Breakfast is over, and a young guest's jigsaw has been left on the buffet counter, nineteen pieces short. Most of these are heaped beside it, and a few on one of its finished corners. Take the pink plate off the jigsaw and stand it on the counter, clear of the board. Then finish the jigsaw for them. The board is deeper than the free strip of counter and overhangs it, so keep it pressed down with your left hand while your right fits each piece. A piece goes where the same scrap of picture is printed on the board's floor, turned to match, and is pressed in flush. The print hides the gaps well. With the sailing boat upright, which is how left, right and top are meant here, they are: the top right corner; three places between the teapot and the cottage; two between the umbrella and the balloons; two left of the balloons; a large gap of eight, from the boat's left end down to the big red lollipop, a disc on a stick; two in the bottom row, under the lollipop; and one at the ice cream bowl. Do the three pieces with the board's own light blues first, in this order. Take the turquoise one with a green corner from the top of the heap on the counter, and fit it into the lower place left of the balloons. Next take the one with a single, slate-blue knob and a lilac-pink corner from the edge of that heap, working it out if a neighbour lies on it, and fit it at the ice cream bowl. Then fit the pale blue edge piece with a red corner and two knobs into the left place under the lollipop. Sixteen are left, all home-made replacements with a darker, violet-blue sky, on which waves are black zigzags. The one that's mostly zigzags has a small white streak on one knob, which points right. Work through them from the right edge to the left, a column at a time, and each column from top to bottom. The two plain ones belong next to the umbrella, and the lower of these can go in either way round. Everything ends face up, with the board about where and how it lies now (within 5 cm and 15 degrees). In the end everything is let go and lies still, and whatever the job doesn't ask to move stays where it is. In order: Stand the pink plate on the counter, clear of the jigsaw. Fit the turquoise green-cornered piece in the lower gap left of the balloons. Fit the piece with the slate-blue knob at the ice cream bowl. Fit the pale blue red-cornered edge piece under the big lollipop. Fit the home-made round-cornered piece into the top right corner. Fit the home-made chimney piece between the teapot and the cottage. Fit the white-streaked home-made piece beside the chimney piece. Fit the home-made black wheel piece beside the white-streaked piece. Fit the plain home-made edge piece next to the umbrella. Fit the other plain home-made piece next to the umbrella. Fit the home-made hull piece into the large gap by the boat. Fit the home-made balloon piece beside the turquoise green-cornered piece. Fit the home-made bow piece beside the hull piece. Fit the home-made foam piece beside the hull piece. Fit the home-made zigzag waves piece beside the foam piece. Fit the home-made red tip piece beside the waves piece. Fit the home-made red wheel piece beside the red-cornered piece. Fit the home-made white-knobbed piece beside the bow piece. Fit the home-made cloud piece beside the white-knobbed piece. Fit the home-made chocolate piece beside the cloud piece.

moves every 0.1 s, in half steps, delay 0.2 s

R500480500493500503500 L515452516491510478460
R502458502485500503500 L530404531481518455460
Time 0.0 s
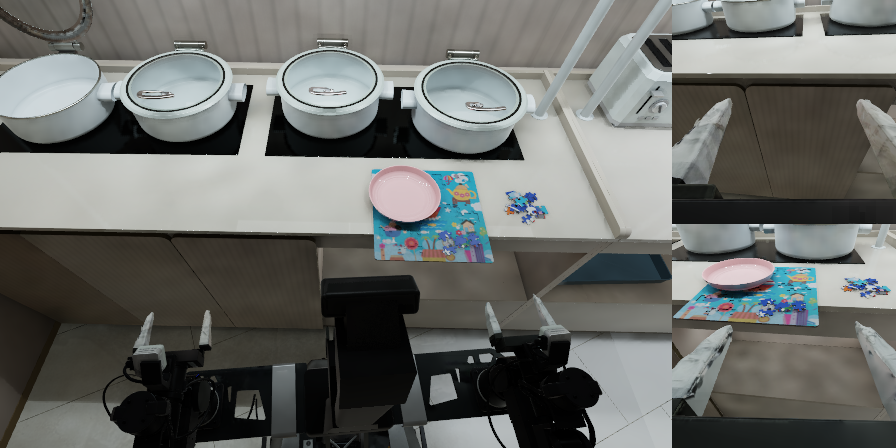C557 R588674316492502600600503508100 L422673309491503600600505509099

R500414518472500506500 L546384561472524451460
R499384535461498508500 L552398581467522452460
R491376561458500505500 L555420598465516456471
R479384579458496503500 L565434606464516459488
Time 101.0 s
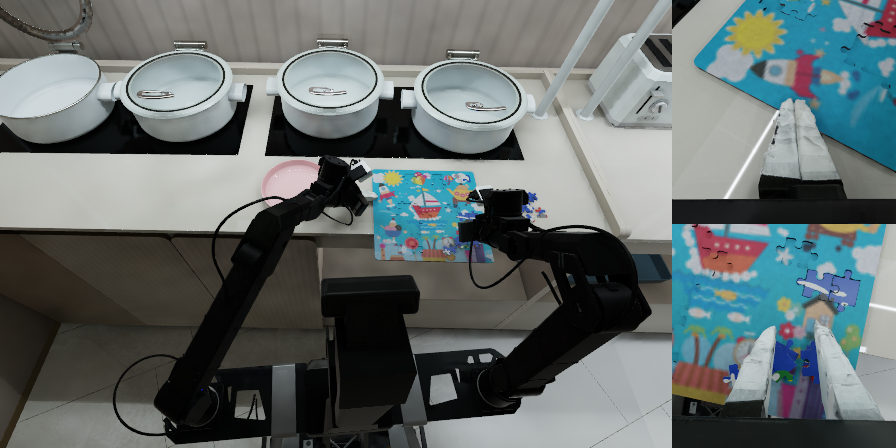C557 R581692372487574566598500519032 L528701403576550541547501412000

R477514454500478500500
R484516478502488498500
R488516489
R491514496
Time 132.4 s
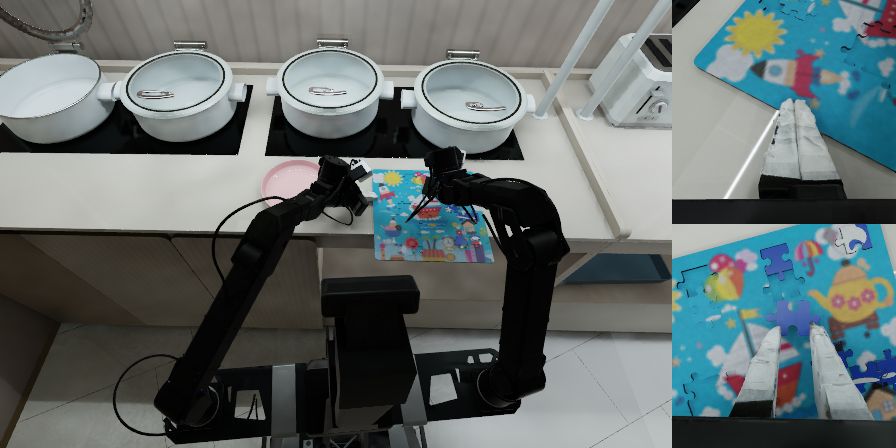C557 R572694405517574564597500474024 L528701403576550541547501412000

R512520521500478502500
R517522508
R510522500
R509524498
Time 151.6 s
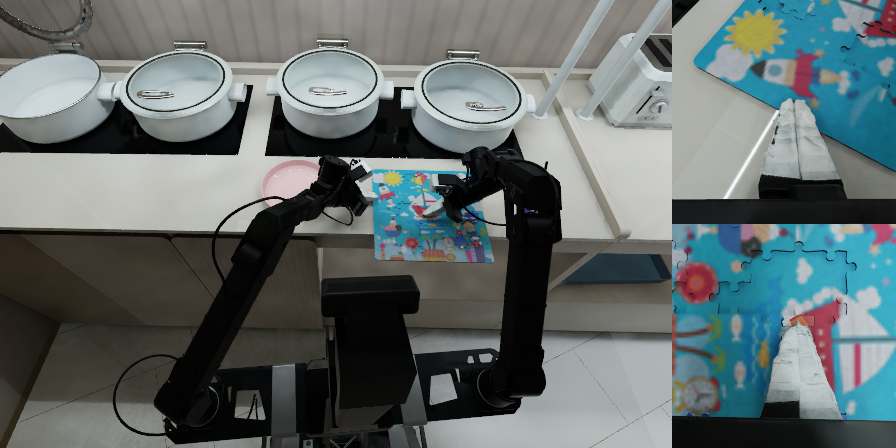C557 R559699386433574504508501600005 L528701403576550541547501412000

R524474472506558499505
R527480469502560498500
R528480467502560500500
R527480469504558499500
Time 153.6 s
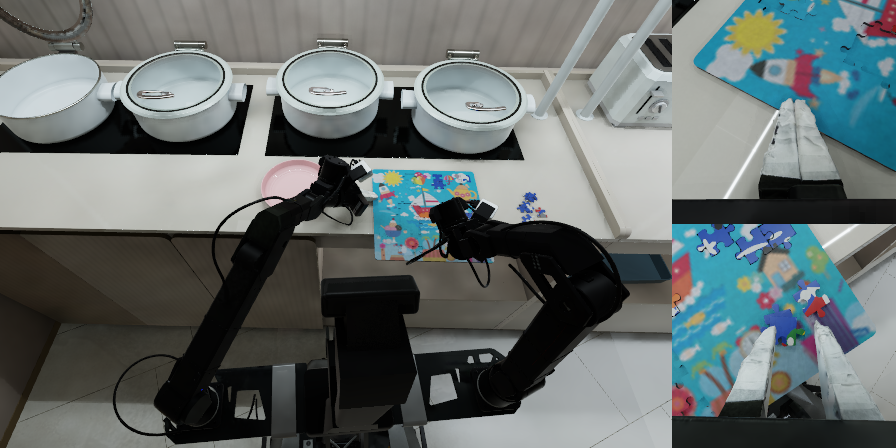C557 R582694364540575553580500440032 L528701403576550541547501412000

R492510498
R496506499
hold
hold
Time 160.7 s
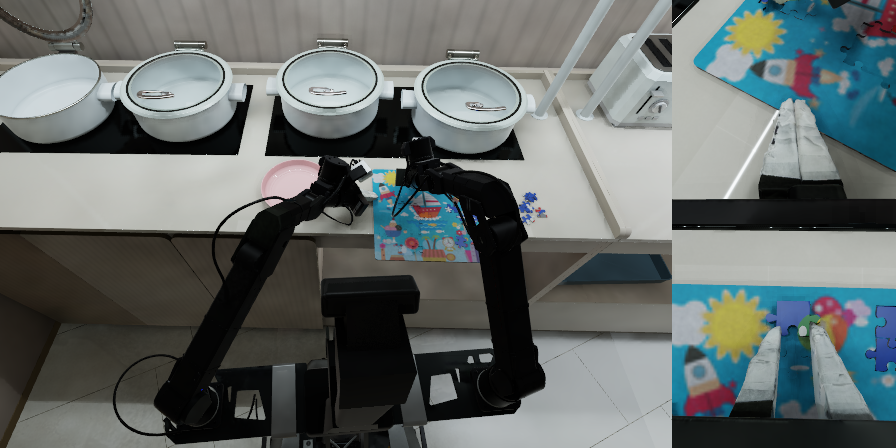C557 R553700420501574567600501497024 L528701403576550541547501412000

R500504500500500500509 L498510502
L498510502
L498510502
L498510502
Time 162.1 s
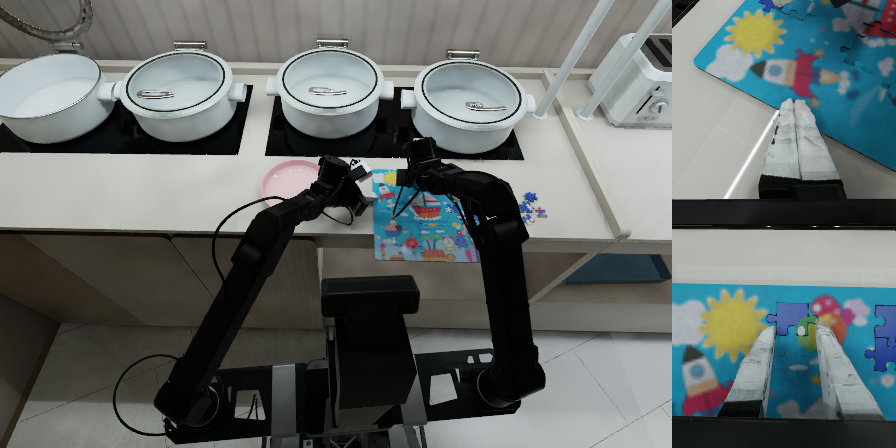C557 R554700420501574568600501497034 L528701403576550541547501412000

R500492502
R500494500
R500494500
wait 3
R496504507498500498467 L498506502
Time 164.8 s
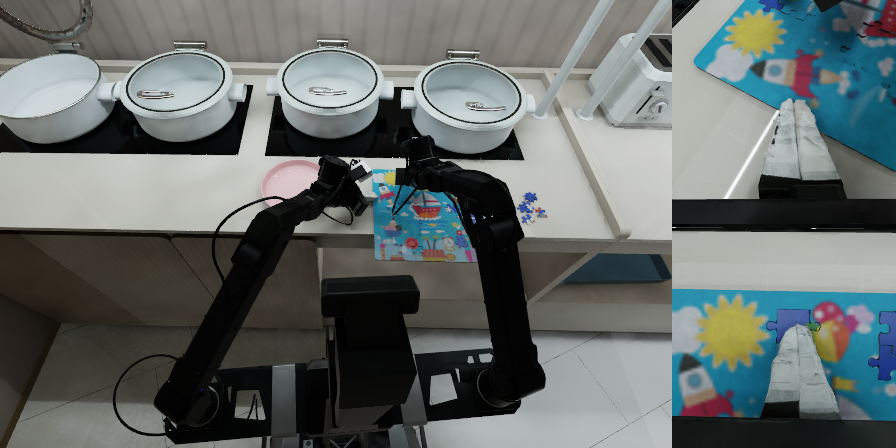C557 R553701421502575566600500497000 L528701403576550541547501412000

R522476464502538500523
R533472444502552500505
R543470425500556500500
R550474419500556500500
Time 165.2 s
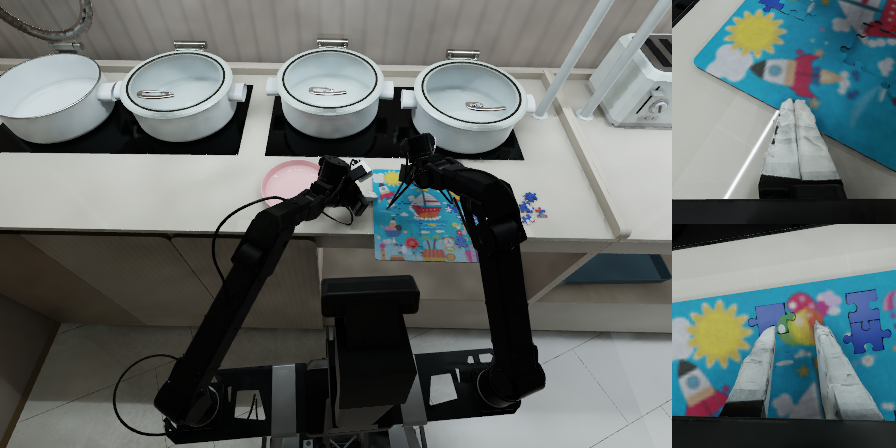C557 R559697417516575565597501475032 L528701403576550541547501412000

R556482412500558498500
R558484410500558498500
R559490408498556500500
R562490409498558500500
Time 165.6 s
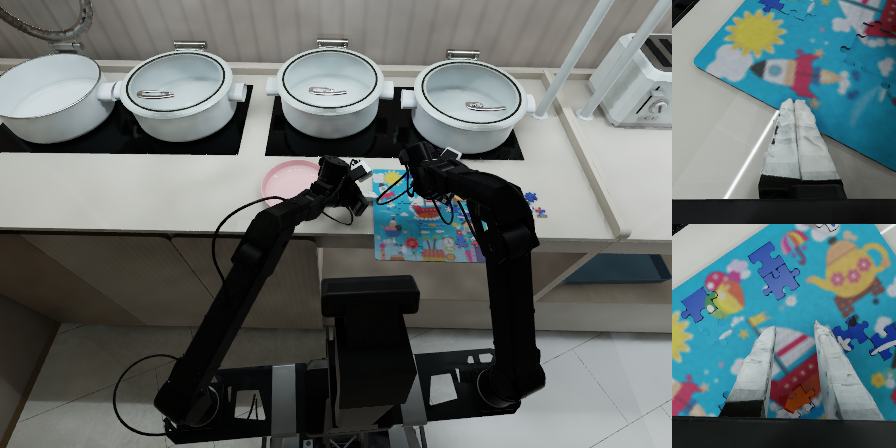C557 R571693400542575552577501436032 L528701403576550541547501412000

R559494415498558498500
R556498420498558498500
R550502429500560498500
R544506436500560498500
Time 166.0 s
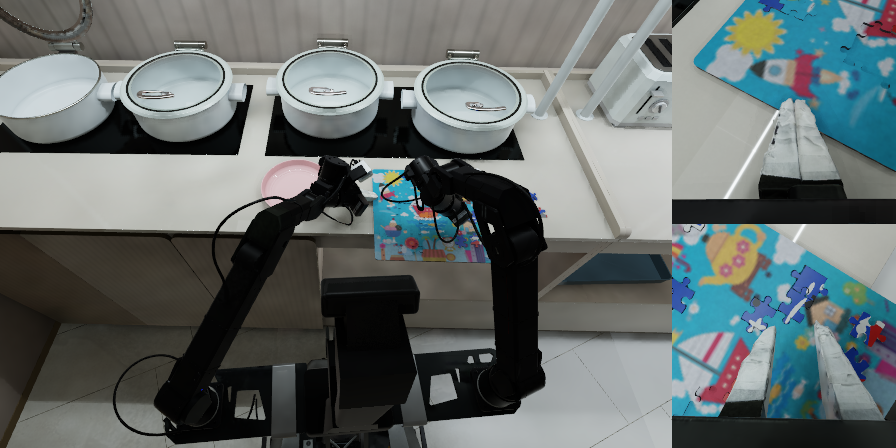C557 R582692382559575529543501410032 L528701403576550541547501412000

R528512455498550500500
R517514469498544500500
R503516486500524500500
R493518496
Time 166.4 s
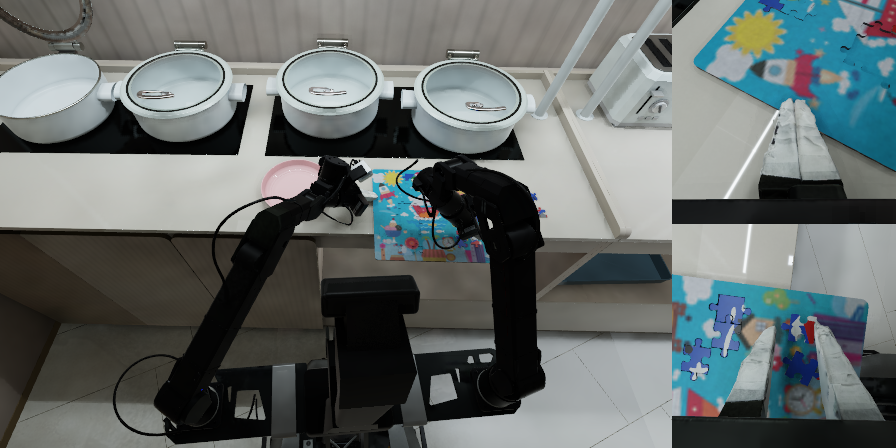C557 R590693369567575503504501400032 L528701403576550541547501412000

R490516500
R490514498
R492510500
R494506501
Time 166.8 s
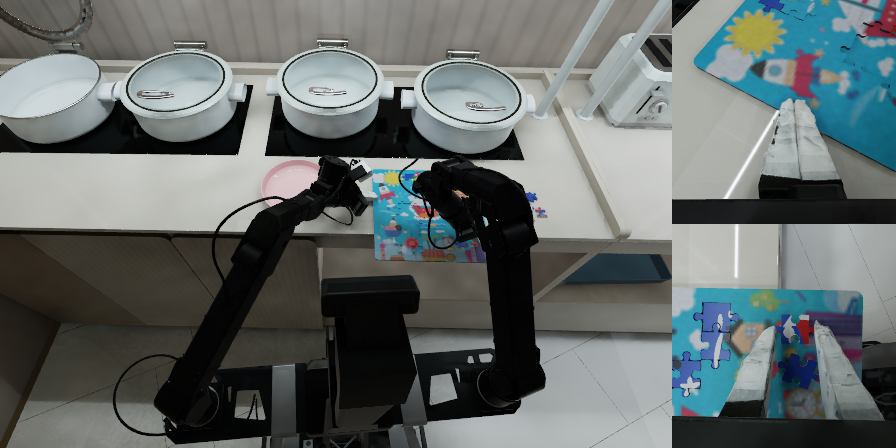C557 R591696368567575498497501400032 L528701403576550541547501412000

R496504501
R496502501
R496502501
R495502503
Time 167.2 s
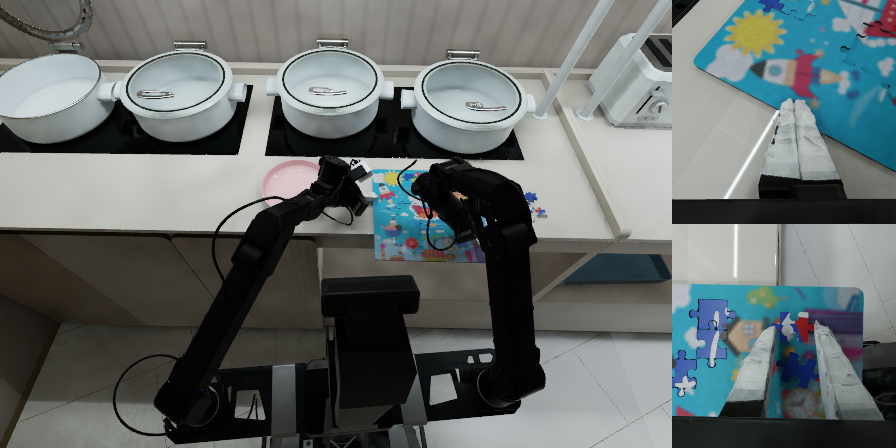C557 R590697368567575498497500400032 L528701403576550541547501412000

R498500502
R498502502
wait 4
R498506498
R498512498
R497516495
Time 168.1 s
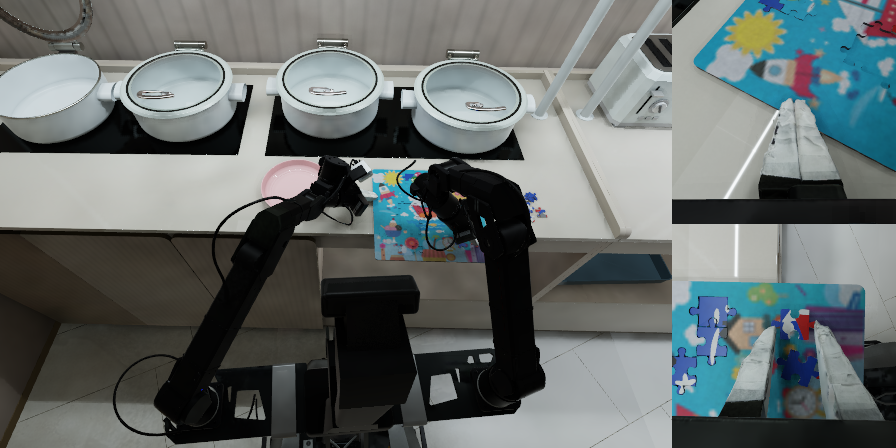C557 R590697368567575499497501400032 L528701403576550541547501412000

R497516495
R497512495
R500510498
R500510498
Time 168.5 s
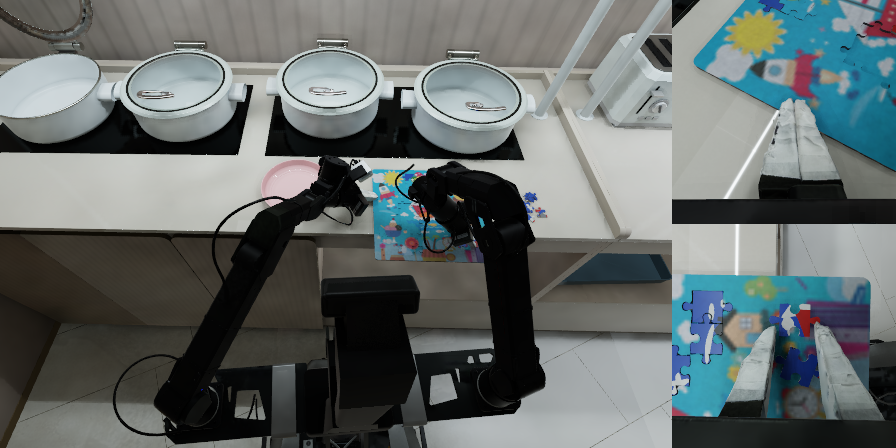C557 R589700368566575499497501400032 L528701403576550541547501412000

R500508498
R500504498
hold
hold
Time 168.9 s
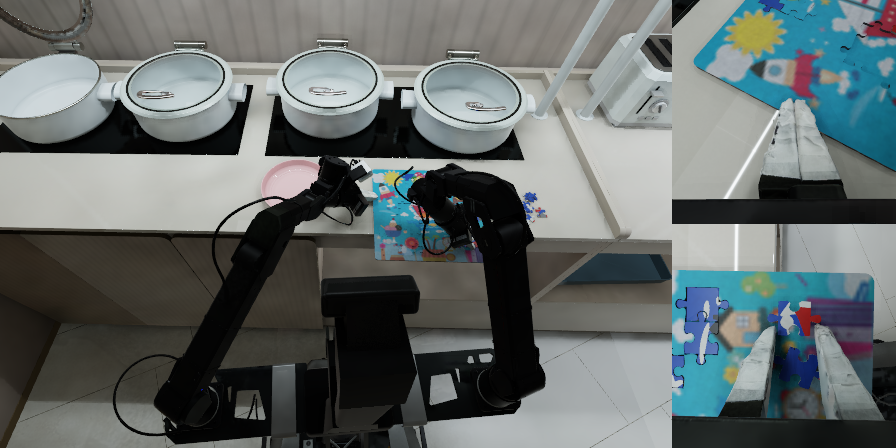C557 R589701368566575499497501400032 L528701403576550541547501412000

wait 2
R500502498
R500502498498500500487
R500502498500500500487
R500500500500500500492
R500500502500500500495
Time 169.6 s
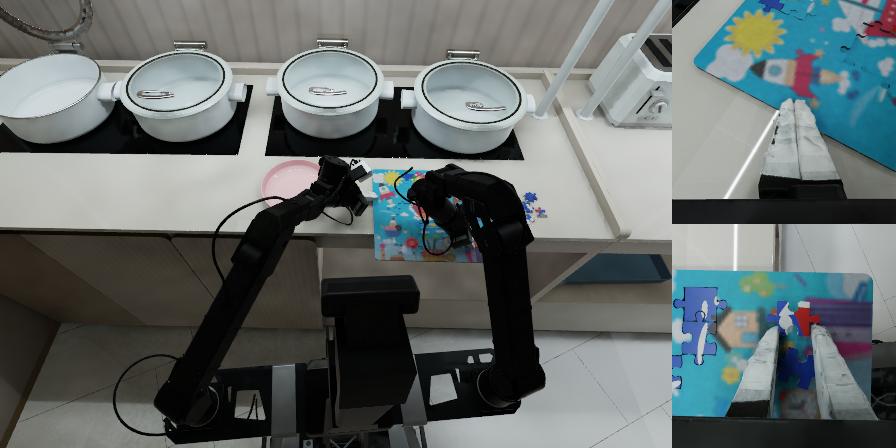C557 R589701367567575498497501400026 L528701403576550541547501412000

R500502502500500500495
R502502500500500500495
R500492500502500500505
R500484502505500503500
R500472502502500500500
R502462500498500500500
R502472502
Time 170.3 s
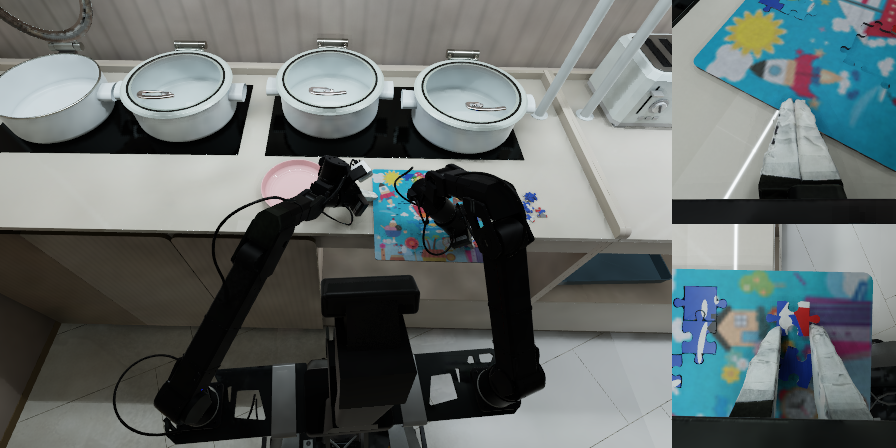C557 R589701367566575498497501400024 L528701403576550541547501412000

R502486502
R502494500
R502494500
R502494500
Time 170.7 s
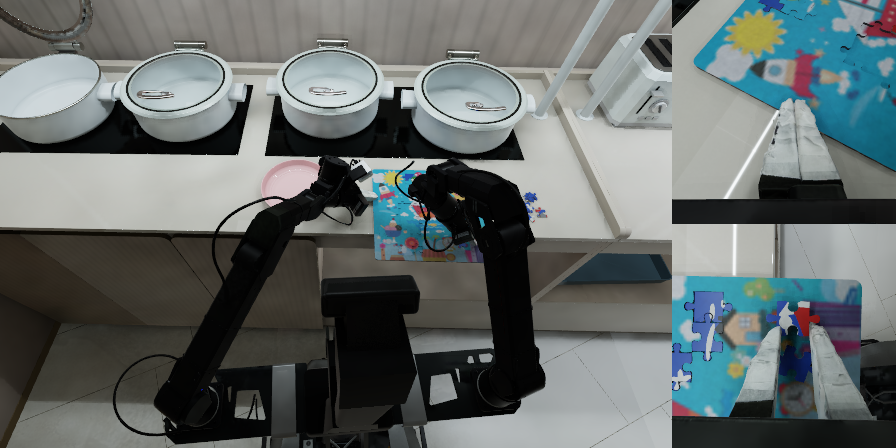C557 R589697367566575498497500400024 L528701403576550541547501412000

R500494500
R500496500
R502496500
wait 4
R495498505500490498500
R490498508500480498500
R475494519500460500500
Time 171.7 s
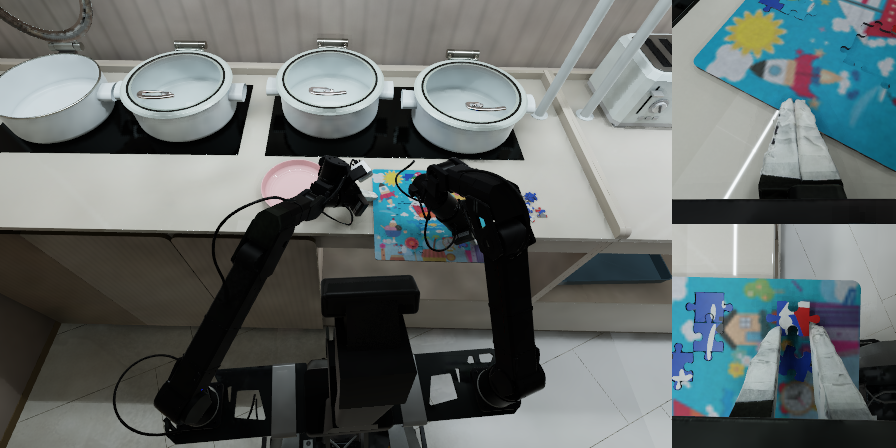C557 R589697368566575499498500400024 L528701403576550541547501412000

R462492527500444500500
R452490535502440500500
R447492538502440500500
R446496542502440500500
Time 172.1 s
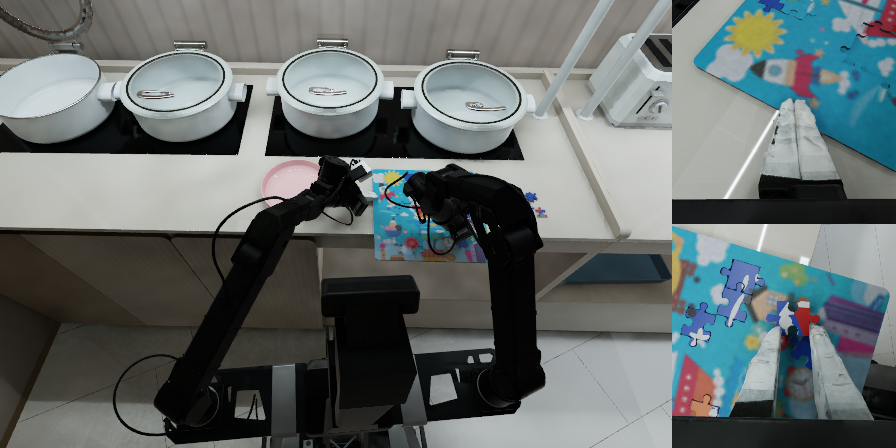C557 R583695373564575519528500404024 L528701403576550541547501412000

R444496541502440500500
R444498541502440502500
R442498541502440502500
R446500540502442500500
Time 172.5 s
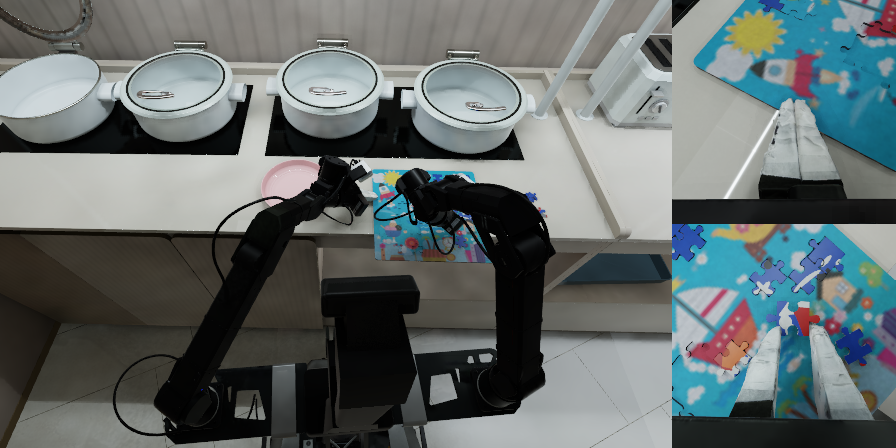C557 R573694382550574545567500426024 L528701403576550541547501412000

R449504538502442500500
R454510531502442502500
R460512526500442502500
R474514517500452500500
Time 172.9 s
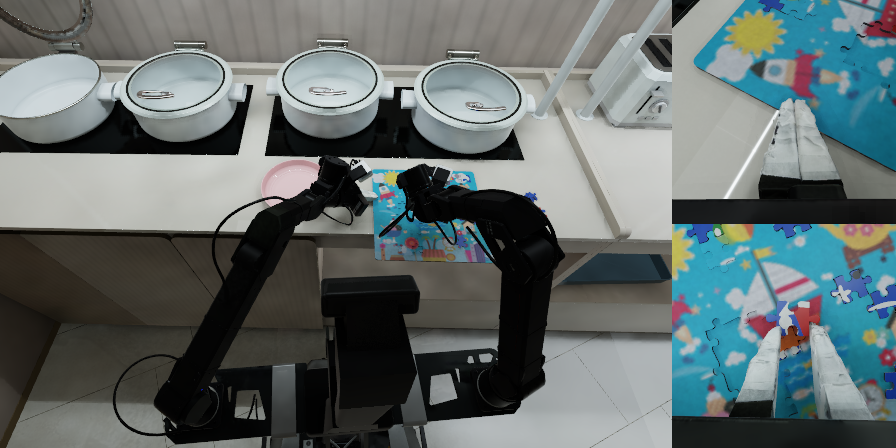C557 R561694390525574562593500463024 L528701403576550541547501412000

R483514511500458500500
R490518500500478500500
R495520495
R493520492
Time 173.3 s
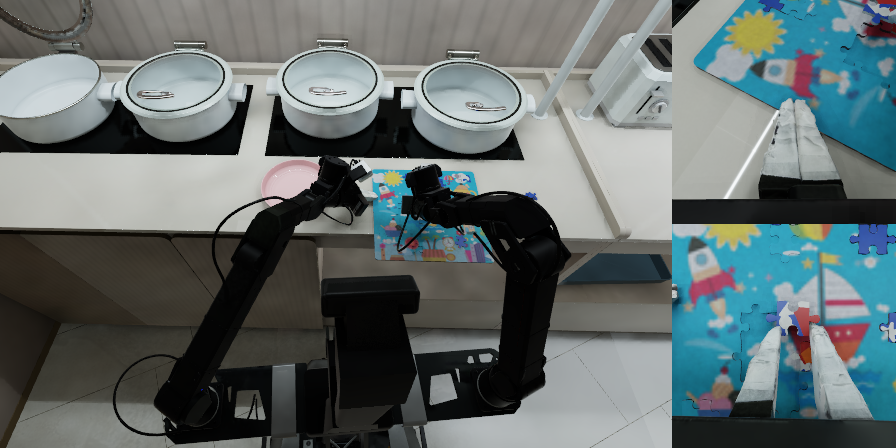C557 R554696394502574567600501496024 L528701403576550541547501412000

R493518492
R497516495
R498512498
R498508498
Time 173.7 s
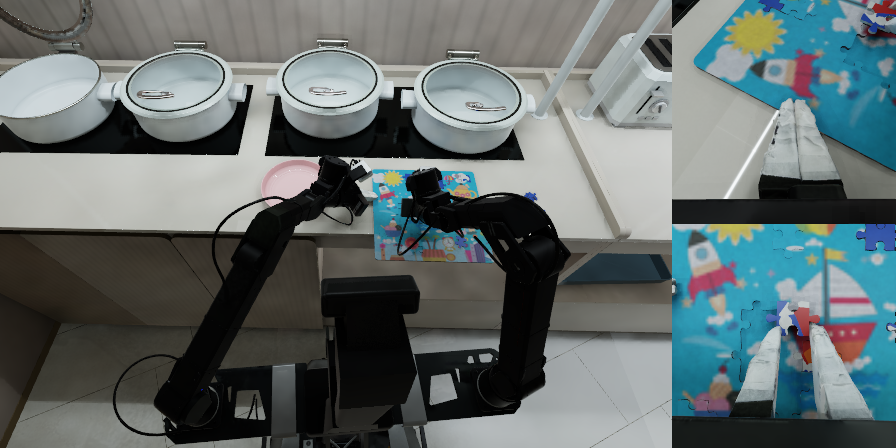C557 R554698393501574568600501497024 L528701403576550541547501412000

R498506498
R498506498
R498506498
R498506498
R498506498
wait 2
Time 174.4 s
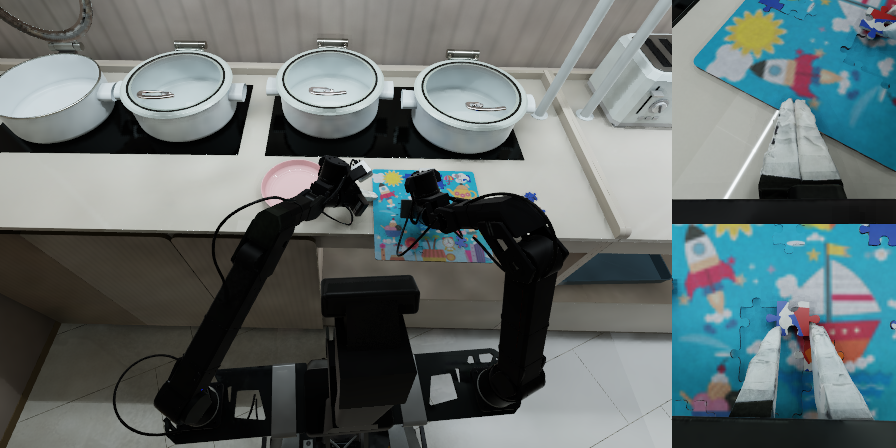C557 R554699393502574567600501497024 L528701403576550541547501412000

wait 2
R496506499 L498506502
R495512497 L500510502
R495510495 L498510502
R499508496 L498510502
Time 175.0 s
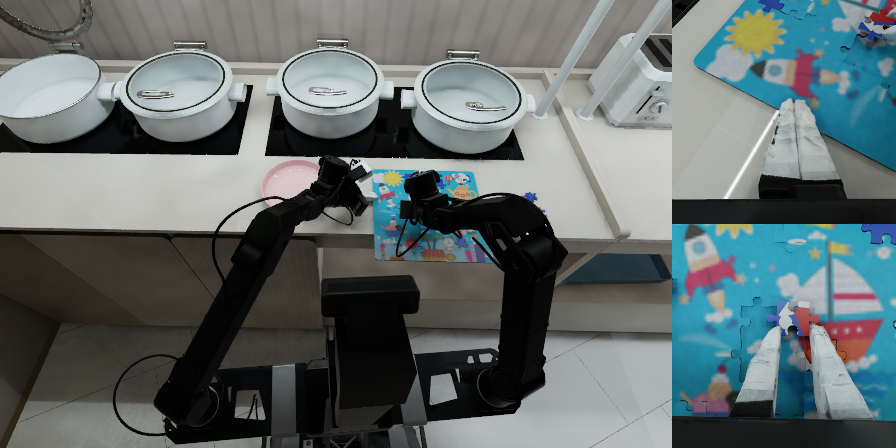C557 R553700393502574567600501497024 L528701403576550541547501412000

R500506500 L498510502
R500504500500498500514 L498510502
R500502500500498500509 L498510502
L498510502
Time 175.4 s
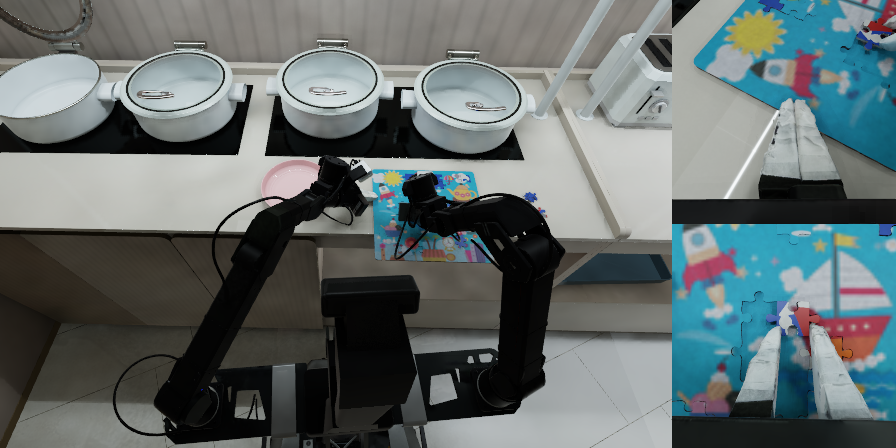C557 R553701392502574567600501497026 L528701403577550541547501412000

L498510502
L498510502
L500510502
R500494500 L498508502
R500488500502500500500 L498504502
R500484500 L498502502
R500482502503500503500
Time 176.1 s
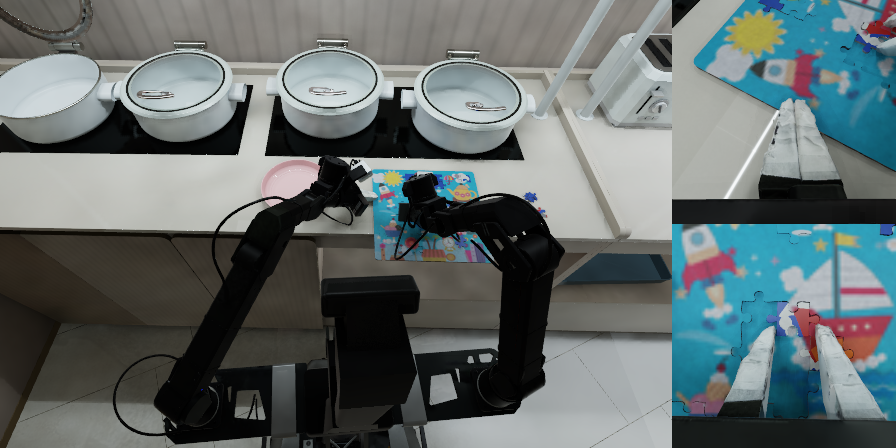C557 R553701392502574567600501497034 L528701403577550541547501412000

R499484504
R499490504
R500494502
R500494502
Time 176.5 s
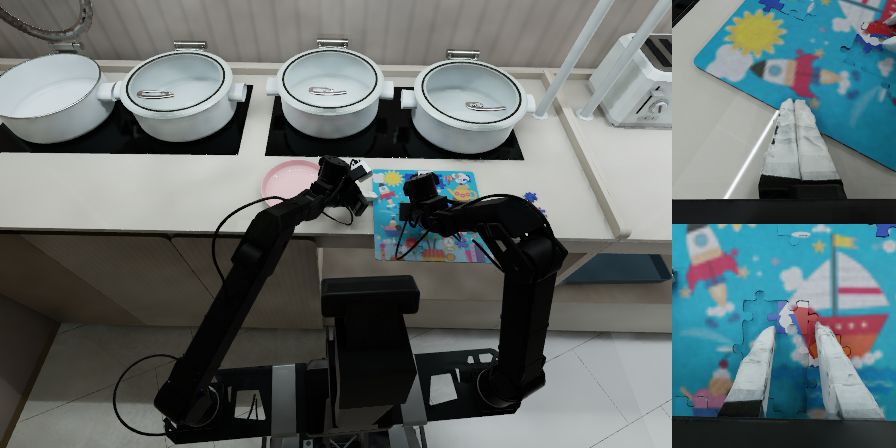C557 R553700392501574568600501497034 L528701403576550541547501412000

R500494502
R500492502
R500494502
hold
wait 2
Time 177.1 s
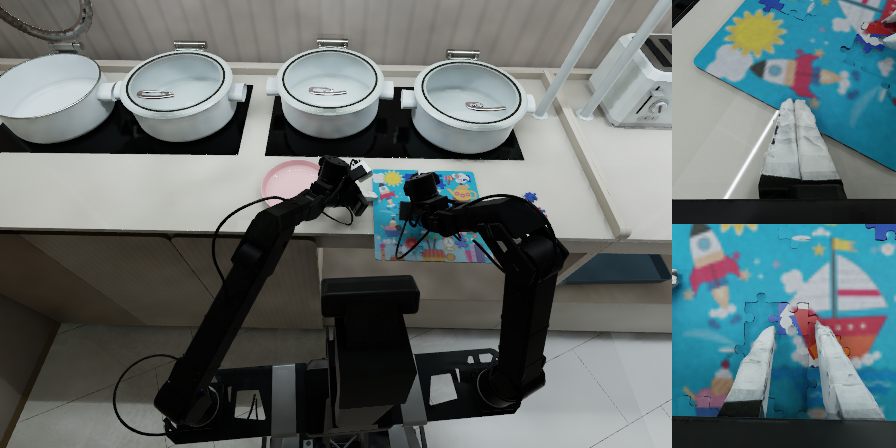C557 R553699392501573568600502497034 L528701403576550541547501412000

R501502506498500498467 L498506502
R501506513497500497467 L498508502
R503506515497502497481 L498510502
R504514509 L498510502
R502516502 L498510502
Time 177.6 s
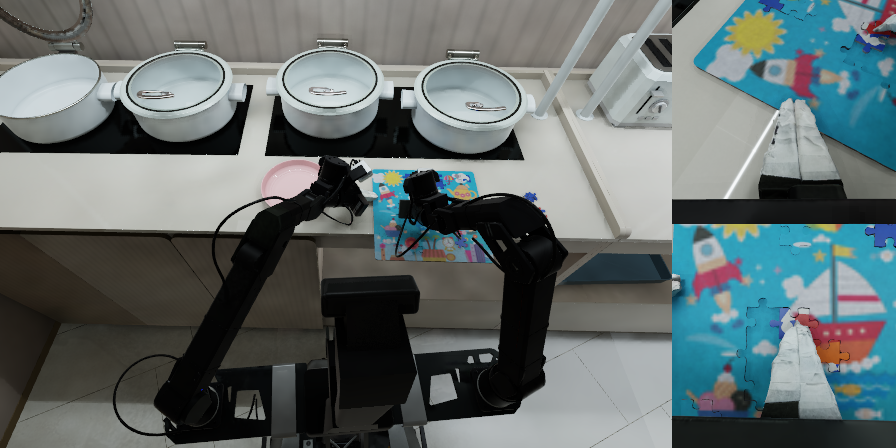C557 R552699393501574568600501497000 L528701403576550541547501412000

R502516500 L498506502
R502516500 L500500502
R502514498 L500502502
R502512498
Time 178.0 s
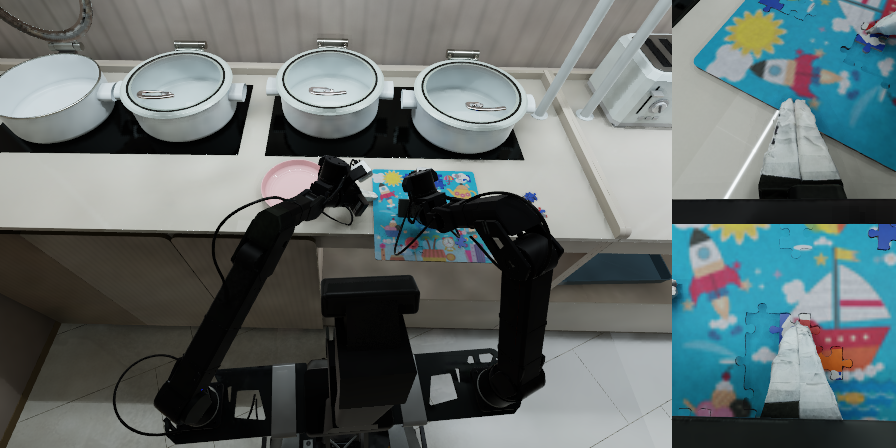C557 R552700394501574568600501497000 L528701403576550541547501412000

R502508498
R502508498
R502508498
R502508498
R502506498
hold
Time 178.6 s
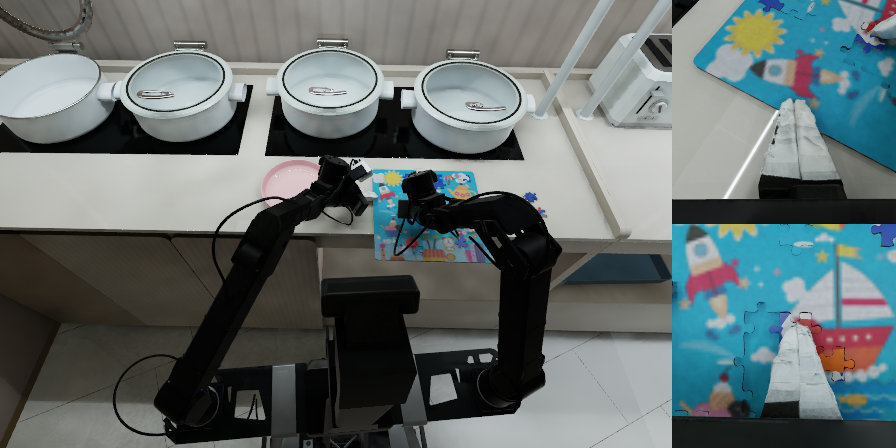C557 R552701394501574567600501497000 L528701403576550541547501412000

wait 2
R502492500502500500500
R500482500503500503500
R500476500502500500500
R500470500498500500500
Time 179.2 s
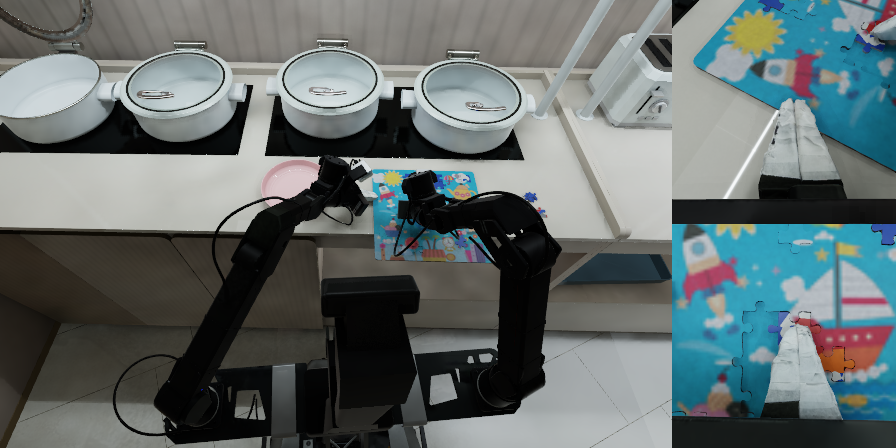C557 R552701394501574567600501497000 L528701403576550541547501412000

R548464496500524500533
R595458494504548501533
R627462488504554501523
R632472485502550500505
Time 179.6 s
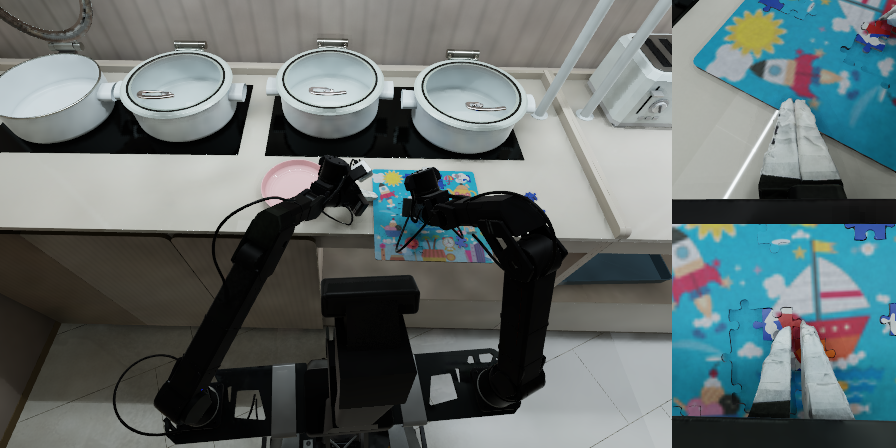C557 R559698393510575565599500486019 L528701403576550541547501412000

R636478484502548500500
R637484482500546500500
R639488481502546500500
R639490483502546500500
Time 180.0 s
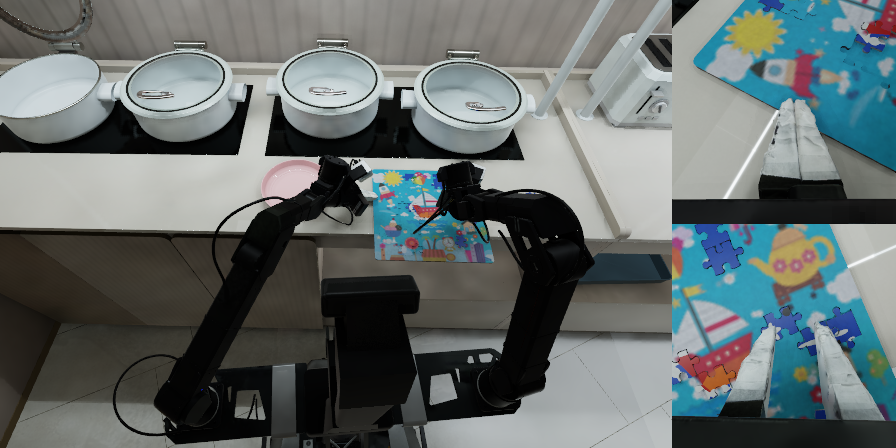C557 R585694391532575558588500452032 L528701403576550541547501412000

R639496481502552500500
R637500482502556500500
R609508489502550500500
R584514491500544500500
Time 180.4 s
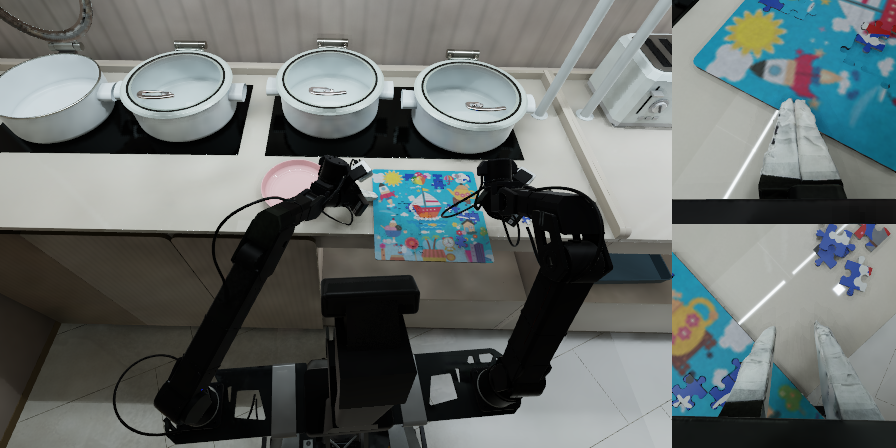C557 R613693386549575544566500425032 L528701403576550541547501412000

R546514498500524500500
R520514502500508500500
R508510502
R506510501
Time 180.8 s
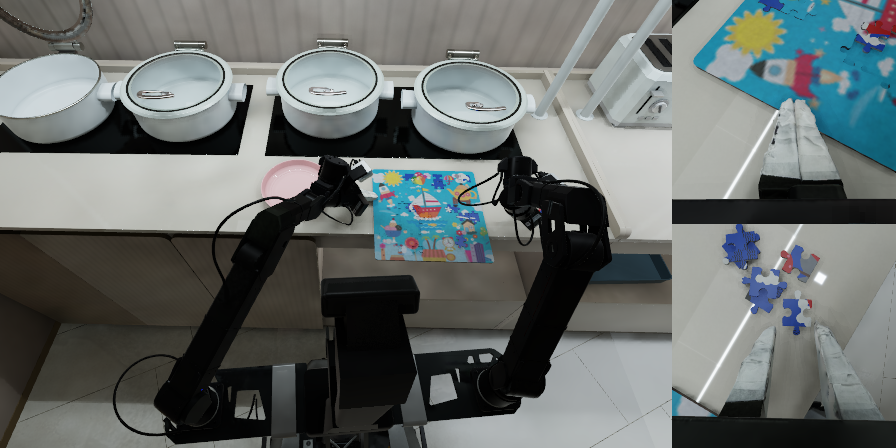C557 R627696384559575531546500411032 L528701403576550541547501412000

R504506499
hold
hold
hold
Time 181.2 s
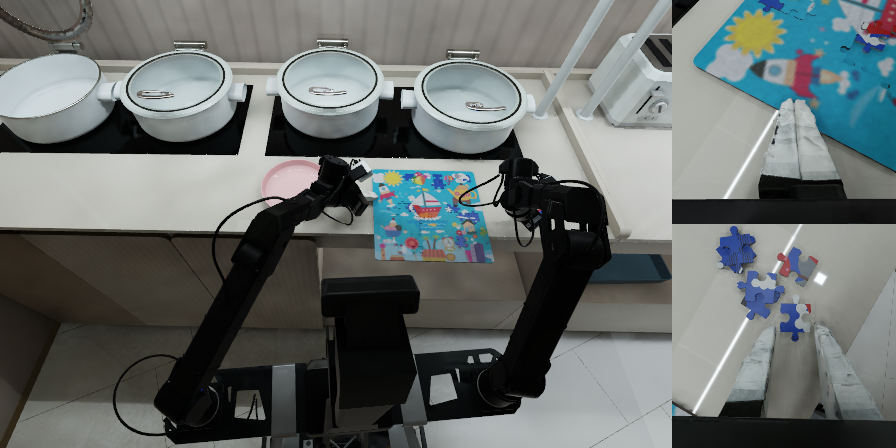C557 R628698384559575530545500411032 L528701403576550541547501412000

hold
R500506500
R502510498
R505516497500498500500
R505516497
R503514497
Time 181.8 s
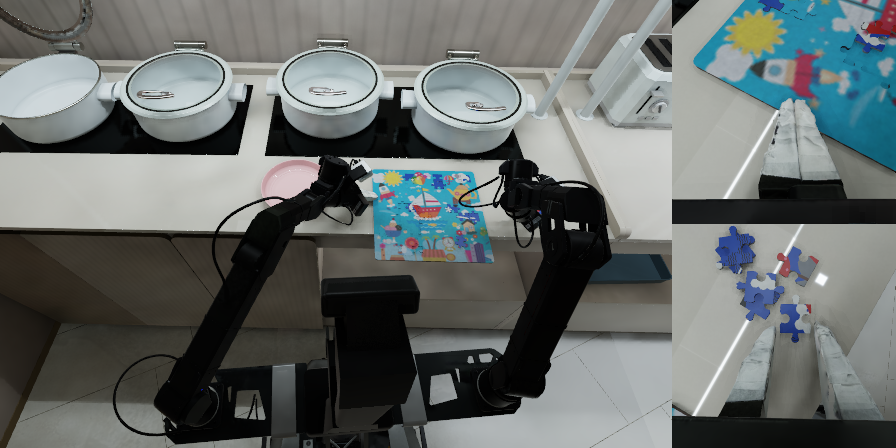C557 R628699385559574531545501411032 L528701403576550541547501412000

R500512498
R500512500
R500510500
R500506500
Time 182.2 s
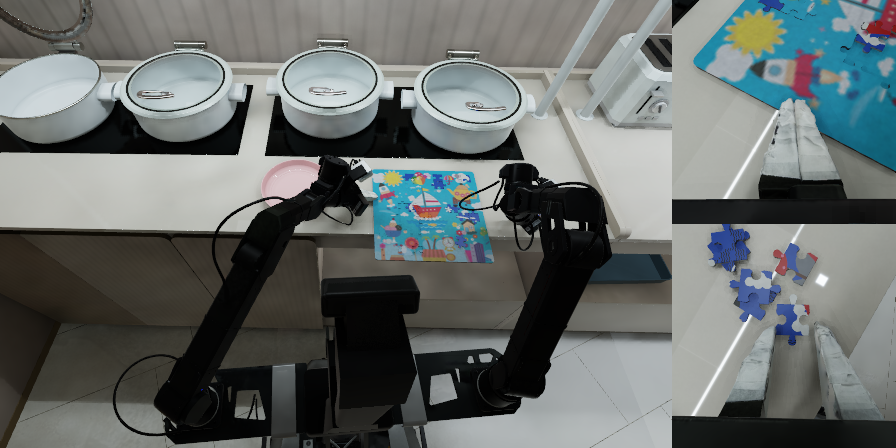C557 R629701384559574532546501411032 L528701403576550541547501412000

hold
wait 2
R498504500
R498506500
R498506500500500500487
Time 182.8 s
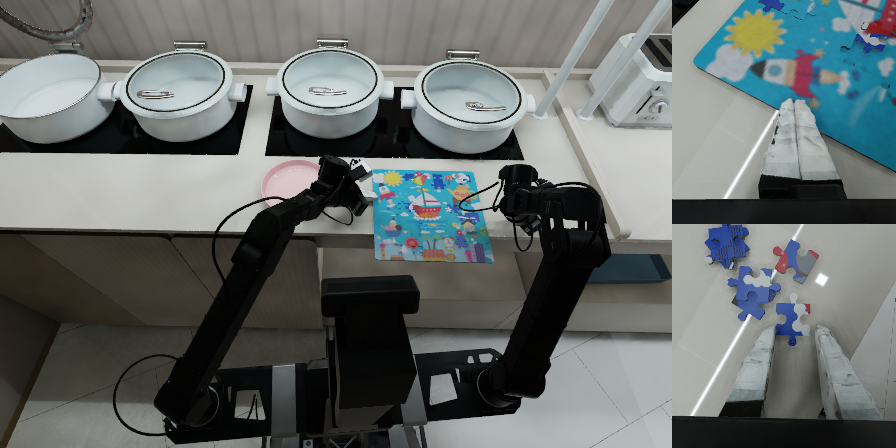C557 R629702384559574532546501411032 L528701403576550541547501412000

R498502500500500500487
R498502500500500500492
R498502500500500500494
R498502500498500500494
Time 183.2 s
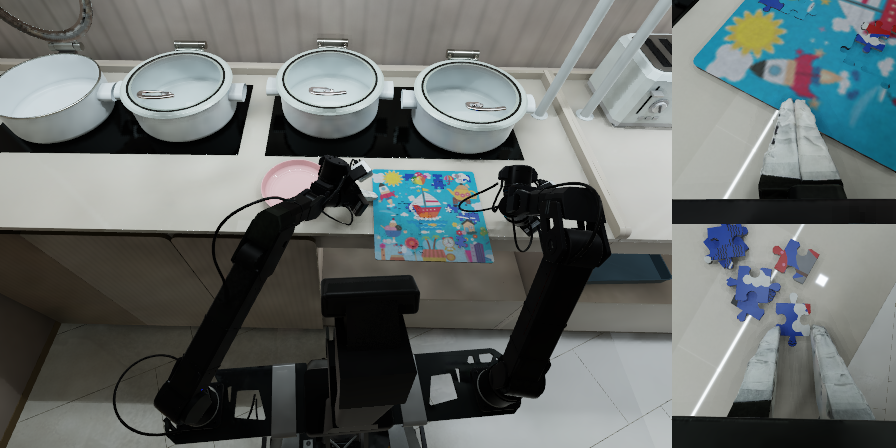C557 R629702384559574532546501411026 L528701403576550541547501412000

R498502500498500500494
R498494500502500500504
R500484500504500499500
R500472500502500500500
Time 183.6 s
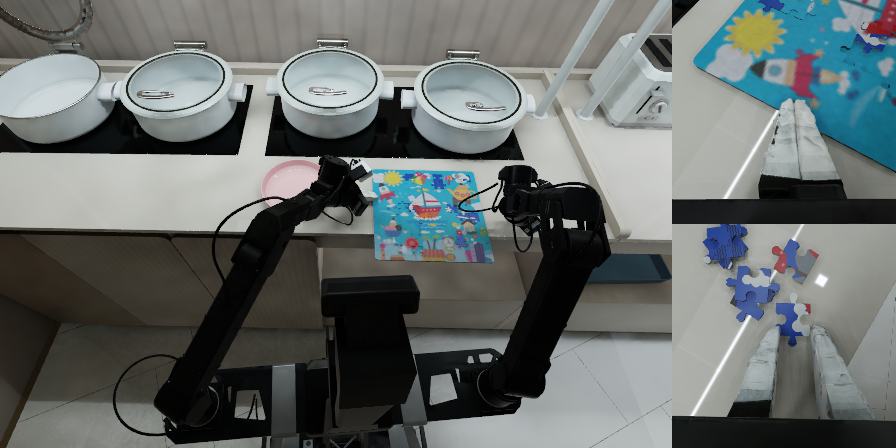C557 R629702384559574532546501411026 L528701403576550541547501412000

R500464500498500500500
R501468506
R500478508
R501488504
R499490504
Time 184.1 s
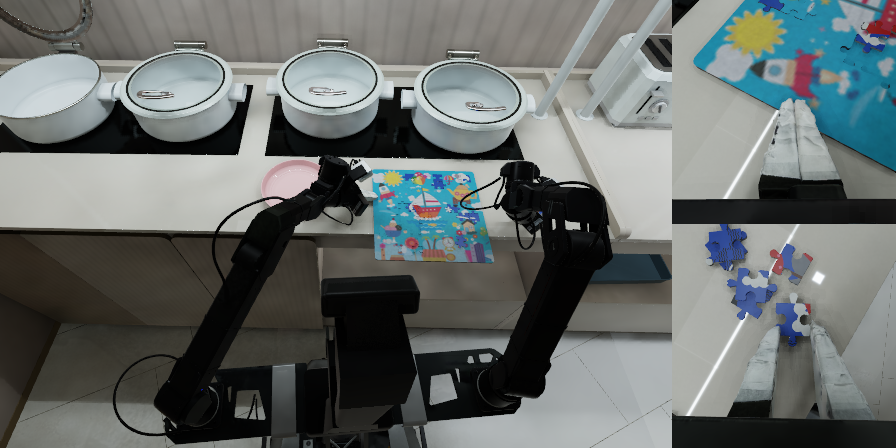C557 R629699383559575530546499411026 L528701403576550541547501412000

R499490504
R501490504
R500492502
R500494502
hold
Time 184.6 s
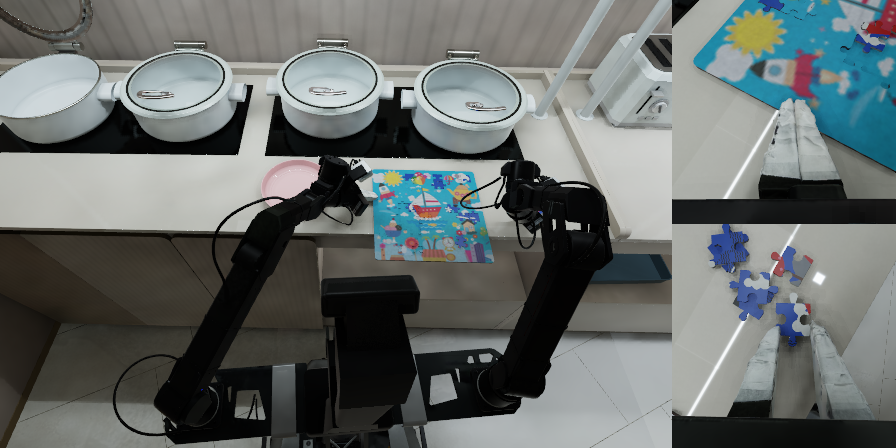C557 R629699383559575530546500411026 L528701403576550541547501412000

hold
hold
R450492504500474500500
R398486507500450500500
R364484505502444502500
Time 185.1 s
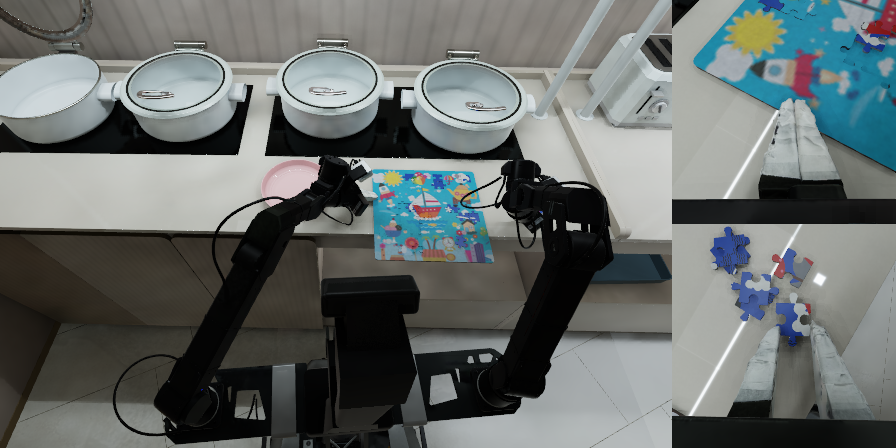C557 R628698384559574532548500412026 L528701403576550541547501412000

R362488503500448502500
R362494503498452500500
R360494503500454500500
R358498504498452500500
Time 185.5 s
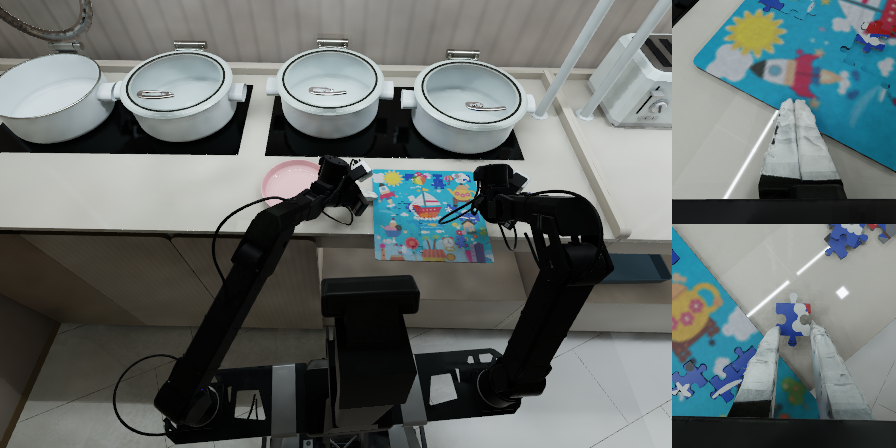C557 R603694386543574551576501435026 L528701403576550541547501412000

R360500505498450500500
R360506503500448502500
R360510505500446502500
R389518501498448500500
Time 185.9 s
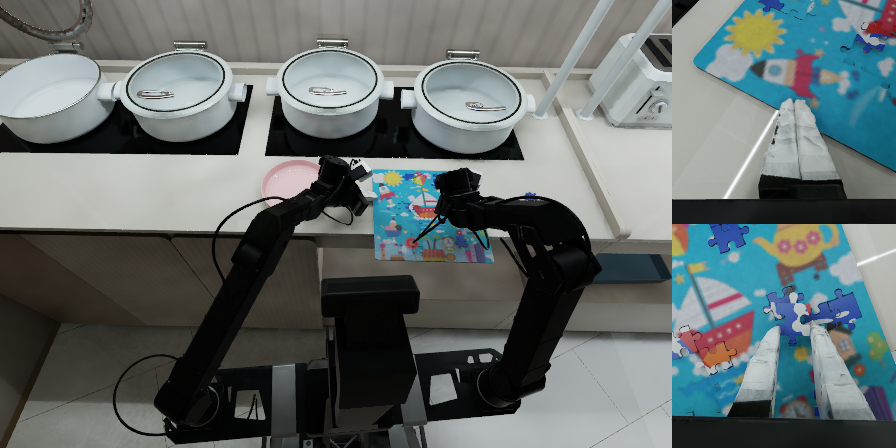C557 R576693387524574563593500464026 L528701403576550541547501412000

R416522498498454500500
R458524495500476500500
R484530490498494500500
R494528489
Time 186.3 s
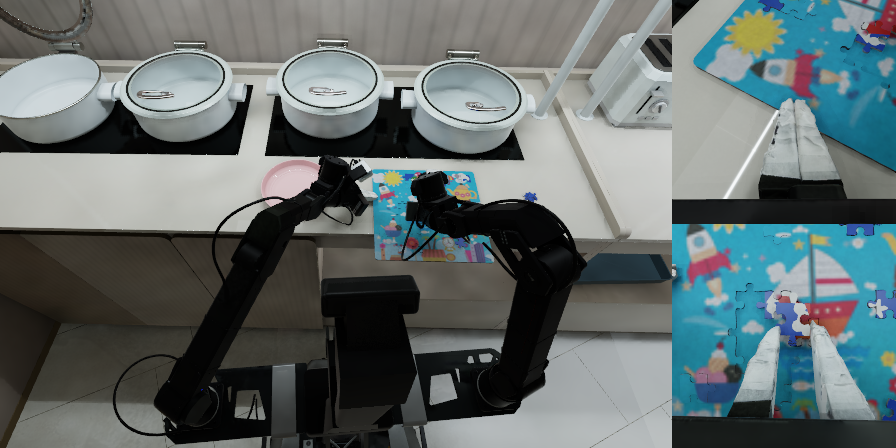C557 R555694388502573568600501496026 L528701403576550541547501412000

R496522491
R499516496
R501512496
R501510496
